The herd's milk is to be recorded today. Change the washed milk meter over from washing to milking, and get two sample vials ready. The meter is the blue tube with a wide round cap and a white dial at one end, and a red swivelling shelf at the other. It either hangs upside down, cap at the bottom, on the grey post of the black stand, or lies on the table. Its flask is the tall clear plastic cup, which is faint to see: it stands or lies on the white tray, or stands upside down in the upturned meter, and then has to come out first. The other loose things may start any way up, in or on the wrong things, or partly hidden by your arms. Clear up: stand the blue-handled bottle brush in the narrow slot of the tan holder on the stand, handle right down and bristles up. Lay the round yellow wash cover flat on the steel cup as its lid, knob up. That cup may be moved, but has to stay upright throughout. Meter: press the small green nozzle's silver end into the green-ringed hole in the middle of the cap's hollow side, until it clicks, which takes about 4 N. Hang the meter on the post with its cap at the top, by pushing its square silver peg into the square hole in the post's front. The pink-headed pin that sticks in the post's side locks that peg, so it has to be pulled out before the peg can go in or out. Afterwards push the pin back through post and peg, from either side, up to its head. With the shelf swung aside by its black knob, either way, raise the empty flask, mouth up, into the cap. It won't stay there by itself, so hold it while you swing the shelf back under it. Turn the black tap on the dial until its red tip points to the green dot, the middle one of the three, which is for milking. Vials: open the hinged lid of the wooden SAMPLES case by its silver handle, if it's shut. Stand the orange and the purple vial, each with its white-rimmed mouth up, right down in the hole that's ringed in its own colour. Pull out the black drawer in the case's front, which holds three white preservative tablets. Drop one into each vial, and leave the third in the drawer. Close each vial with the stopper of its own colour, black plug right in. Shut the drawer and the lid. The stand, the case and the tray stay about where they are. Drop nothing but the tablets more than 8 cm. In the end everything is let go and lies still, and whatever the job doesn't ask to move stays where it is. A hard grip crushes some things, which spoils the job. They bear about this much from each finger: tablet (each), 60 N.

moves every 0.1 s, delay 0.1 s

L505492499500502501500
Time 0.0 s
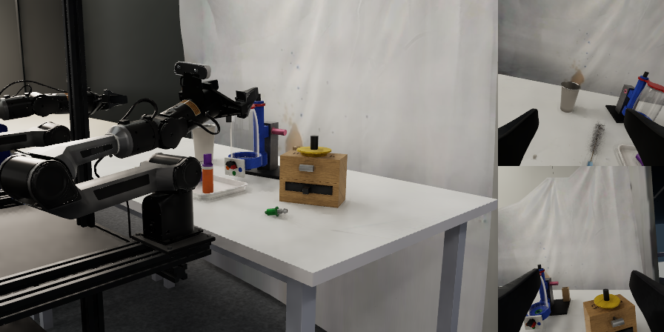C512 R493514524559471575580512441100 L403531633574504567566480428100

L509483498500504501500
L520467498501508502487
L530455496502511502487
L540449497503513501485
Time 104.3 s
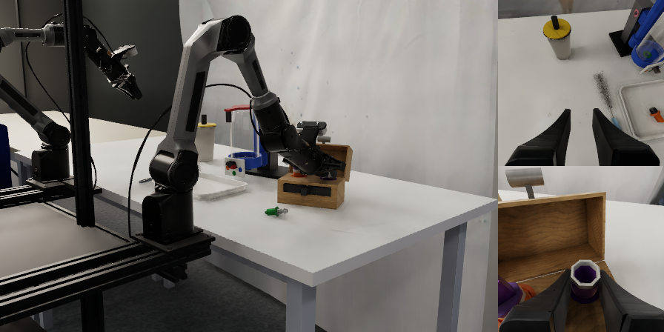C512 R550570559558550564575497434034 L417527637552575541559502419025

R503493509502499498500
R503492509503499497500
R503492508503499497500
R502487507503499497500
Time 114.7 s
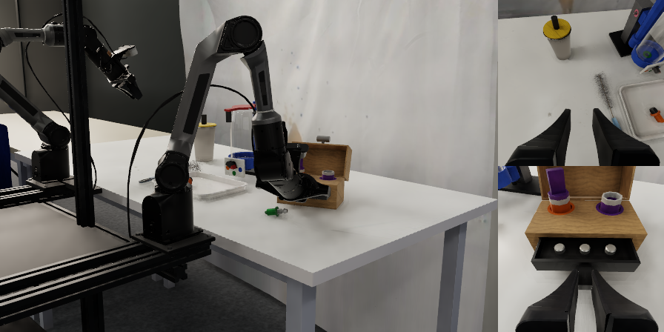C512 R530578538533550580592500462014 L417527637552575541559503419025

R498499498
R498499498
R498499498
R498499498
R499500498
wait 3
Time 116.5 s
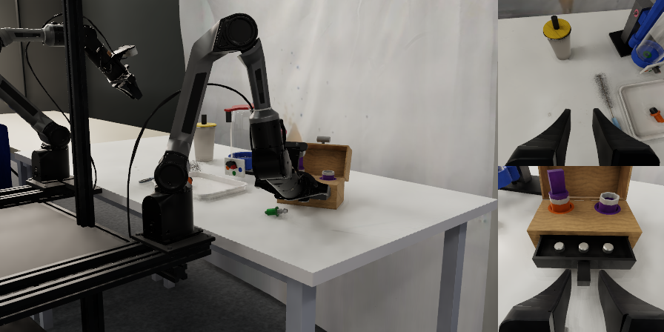C512 R529577535534550580592499461029 L417527637552575541559503419025

R489488481497501498500
R489489485494501496500
R492494490490503493500
R496499492486506491500
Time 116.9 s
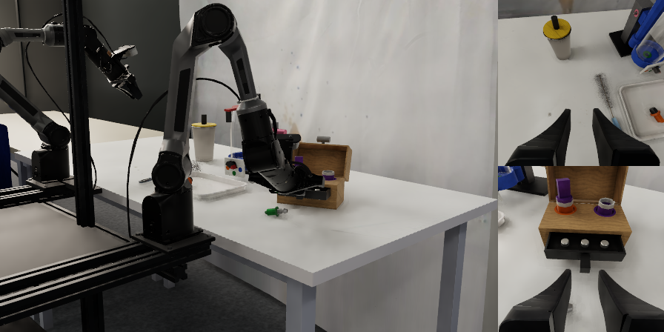C512 R526572530537551578592494461029 L417527637552575541559503419025

R500504490483508491500
R504505488481510491500
R507506483480511493496
R509507480480512495500
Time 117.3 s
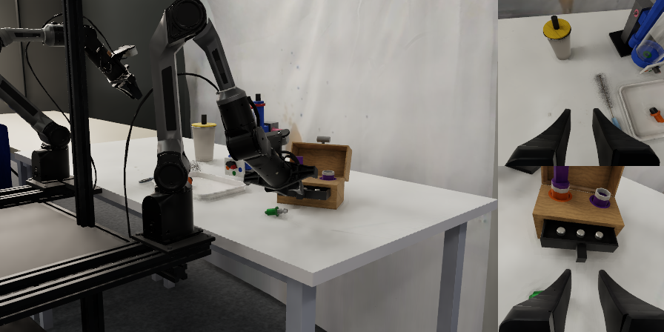C512 R526572527548560564587477456029 L417527637552575541559503419025

R512506478480513497500
R513505477480513499500
R516501478481514501500
R520496480481514503500
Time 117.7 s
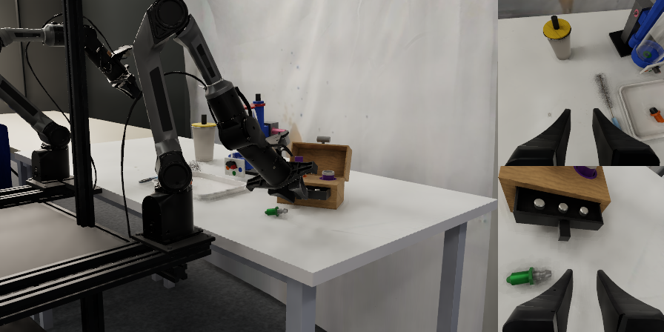C512 R528574519557570542580464452026 L417527637552575541559503419025

R520490487483512506500
R518487493485511510500
R514484505489508514500
R510483514491505518500
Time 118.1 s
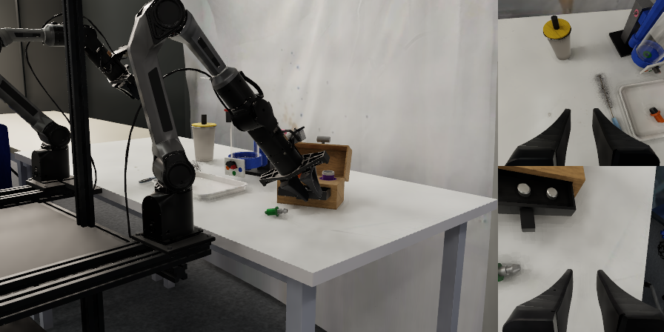C512 R535571515557580520576458450026 L417527637552575541559503419025

R504485527496502522500
R500486534498499524500
R497487538501496524500
R495488538503495522500
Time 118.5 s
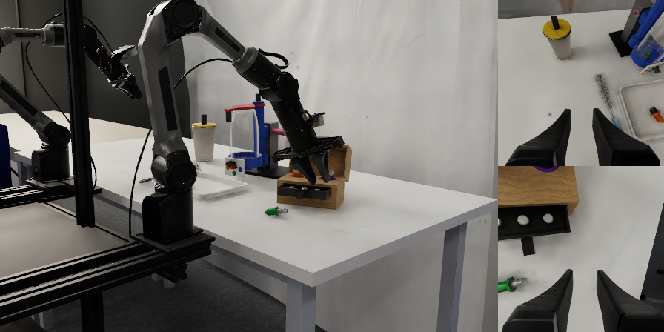C512 R539564522539591514582473449026 L417527637552575541559503419025

R494492531503495517500
R494496527503495514500
R495499525504495512500
R496499524504495511500
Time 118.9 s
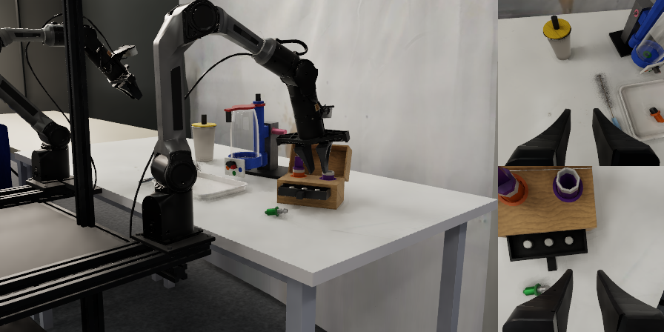C512 R539561531522596519587489452026 L417527637552575541559503419025

R496499519503496509500
R496503514502497506500
R497506511501497504500
R498508510501498503500
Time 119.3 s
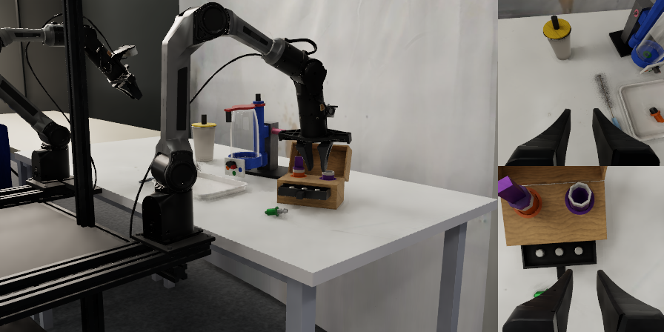C512 R539562536515596522589497454026 L417527637552575541559503419025

R499508510501498503500
R500508511
R500507511
R500504510
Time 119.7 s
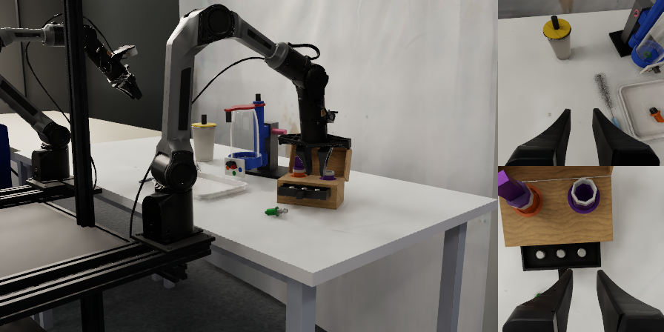C512 R539565537512597522589499455026 L417527637552575541559503419025

R500502508
R499501507
R499501507
R499501507
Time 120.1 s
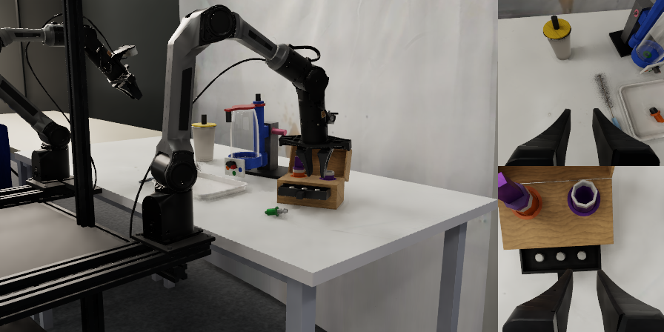C512 R539565537512597522589499455026 L417527637552575541559503419025

R499501507
R499500507
R499500507
R499500505
R499500504
R499500504
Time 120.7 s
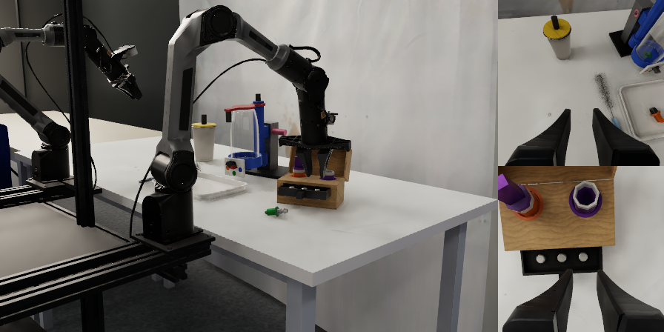C512 R539565538512597523589500455026 L417527637552575541559503419025

R499500504
R499500504
R500500504
R500500503
R500499502
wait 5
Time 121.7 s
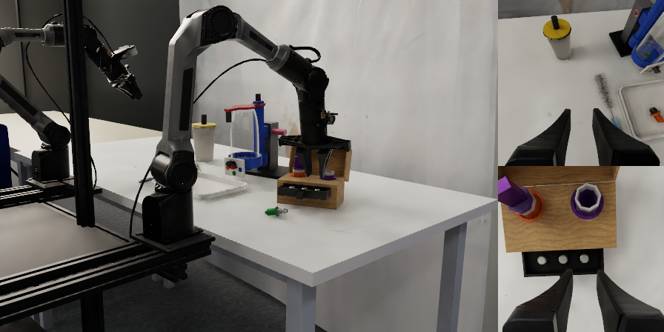C512 R539565539512597523590500456026 L417527637552575541559503419025

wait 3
R500503500
R500505501
R500508503
R501511504
